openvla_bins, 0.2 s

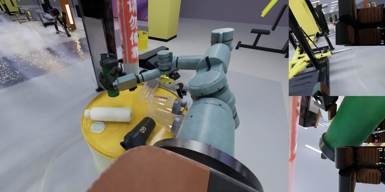R -169 -120 729, -43 -81 39, 83 -19 53, 74, tips -68 -62 114, -95 -154 118, -68 -159 116, -14 -82 62, 5 -92 53. L -492 695 263, -88 30 37, 17 -52 83, 147, tips -81 47 121, -118 210 87, -92 222 82, -12 82 61, 8 92 53. Base. Head -61 38. Camera 532, 0 -80 -61

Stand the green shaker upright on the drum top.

132 140 143 139 128 130 46 128 128 128 128 128 128 128 128 128 128 128 128 128 128 128 128 128 128 128 128 128 254 128 128 128 128 128 128 128 128 128 128 128 128 128 128 128 128 128 128 128 128
